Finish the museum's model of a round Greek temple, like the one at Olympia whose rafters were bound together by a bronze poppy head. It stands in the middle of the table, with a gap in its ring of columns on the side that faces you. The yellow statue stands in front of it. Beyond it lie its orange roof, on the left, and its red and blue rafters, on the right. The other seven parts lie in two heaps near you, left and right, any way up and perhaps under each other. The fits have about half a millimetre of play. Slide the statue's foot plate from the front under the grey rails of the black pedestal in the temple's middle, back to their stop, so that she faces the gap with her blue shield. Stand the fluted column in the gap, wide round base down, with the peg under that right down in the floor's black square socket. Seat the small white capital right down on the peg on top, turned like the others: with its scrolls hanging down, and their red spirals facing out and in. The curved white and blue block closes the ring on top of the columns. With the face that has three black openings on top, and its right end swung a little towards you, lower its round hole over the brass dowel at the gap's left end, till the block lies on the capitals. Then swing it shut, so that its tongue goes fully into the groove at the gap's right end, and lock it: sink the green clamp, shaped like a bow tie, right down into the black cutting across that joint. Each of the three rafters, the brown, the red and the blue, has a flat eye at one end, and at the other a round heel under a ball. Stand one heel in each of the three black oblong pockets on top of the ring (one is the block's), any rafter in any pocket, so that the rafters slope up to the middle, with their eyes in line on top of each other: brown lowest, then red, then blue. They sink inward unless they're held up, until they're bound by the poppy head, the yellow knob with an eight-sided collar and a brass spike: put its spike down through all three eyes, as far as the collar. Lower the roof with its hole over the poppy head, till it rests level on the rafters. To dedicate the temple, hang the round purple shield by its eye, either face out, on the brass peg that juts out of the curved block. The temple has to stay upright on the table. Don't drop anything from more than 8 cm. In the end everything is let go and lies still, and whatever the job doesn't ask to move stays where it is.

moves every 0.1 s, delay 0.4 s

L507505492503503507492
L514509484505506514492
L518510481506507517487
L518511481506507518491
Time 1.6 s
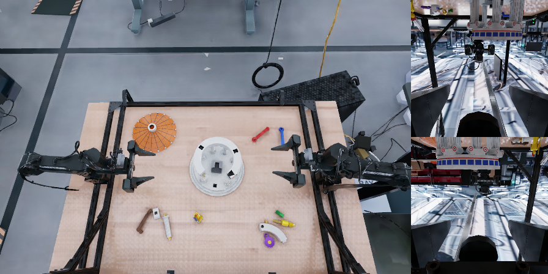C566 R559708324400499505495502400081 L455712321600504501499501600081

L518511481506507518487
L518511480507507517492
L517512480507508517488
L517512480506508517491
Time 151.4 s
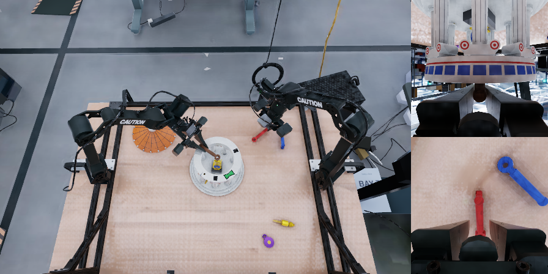C566 R568748375487599492561502421027 L501724340574536443561500579013

hold
hold
hold
R499504499
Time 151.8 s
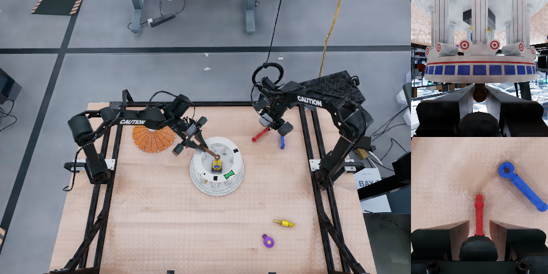C566 R568749376487599491562501421027 L501724340574536443561500579013

R499508500 L500501500500499500490
R499509499
R498508499 L500500499500499500490
R498507499 L500500500
R499507499 L500500500500498500490
R499506498
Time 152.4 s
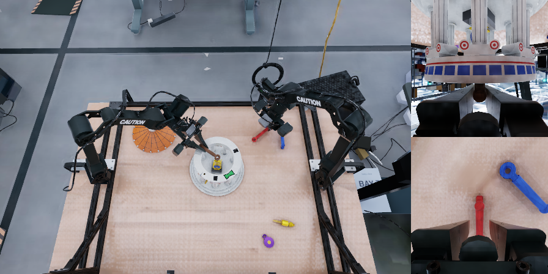C566 R568751376487599491562501422027 L501724340575536444561499580013

R500504499
R500504499
R499504499
R499505499
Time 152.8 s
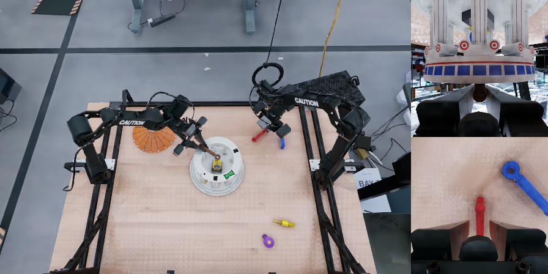C566 R567753376487599491562501422027 L501724340575536445559500581013

R500505499
R500505499
R500505500
R499506499
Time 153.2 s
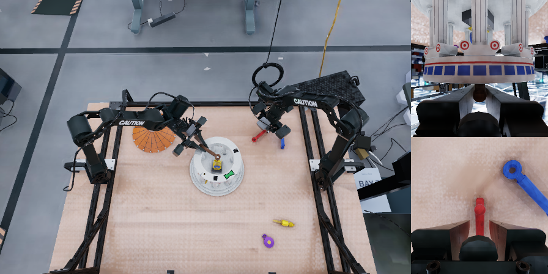C566 R567755375487599491562501422027 L501724340576536445559499581013

R499505499
R499505499
R500504499
R500502499
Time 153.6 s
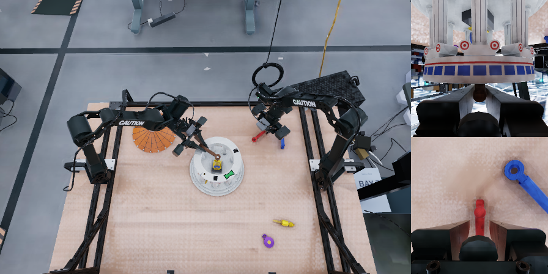C566 R567757375487599491562501422027 L501724340576536445559499581013

hold
R501500500500500500473
R500500500500500500473
R500500500500500500485
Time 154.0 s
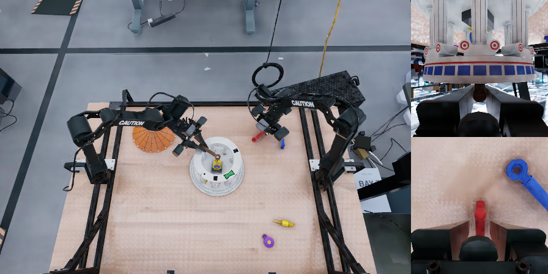C566 R567758375487599491562501422027 L501724340576536445559499581013

R501501499500501500489
R500500500500500500489
R500500499500500500489
hold
